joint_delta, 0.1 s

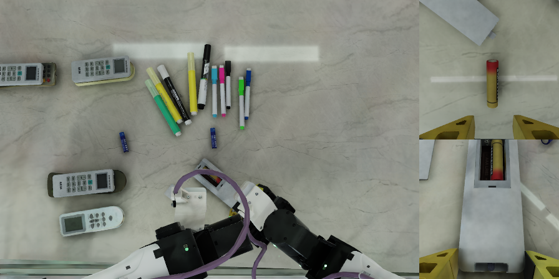R joints 56 84 13 30 3 4, 186 -58 13, 48 57 -67, 77 -64 0, 44. L joints -69 95 58 -50 -7 -69, 119 43 49, 11 0 -99, 1 -100 0, 26. Camera 151 -1 847, 20 1 -98, 0 -100 -1

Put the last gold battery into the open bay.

R500500500500500500490 L500505503497501501501
